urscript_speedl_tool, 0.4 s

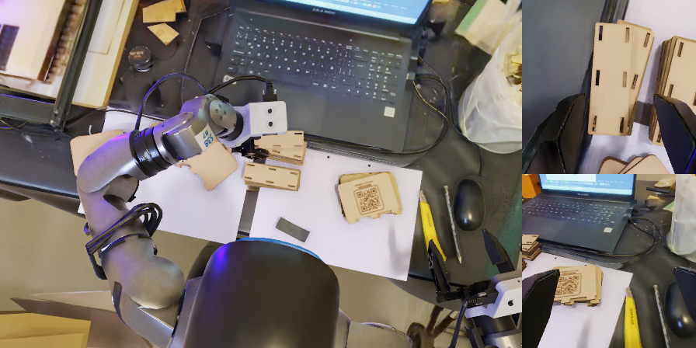R 306 612 -3, -19 26 95, 98 6 18, 82. L 15 697 177, 54 84 1, 5 -3 -100, 50. Camera 761, 1 99 16, 100 -1 0

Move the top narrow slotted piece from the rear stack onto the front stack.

speedl(in_tool([0.000, 0.000, 0.000, 0.00, 0.00, 0.00]), a=5) # right
rq_move(0) # right
speedl(in_tool([0.005, -0.003, 0.007, -0.03, -0.02, 0.03]), a=5) # left
rq_move(115) # left
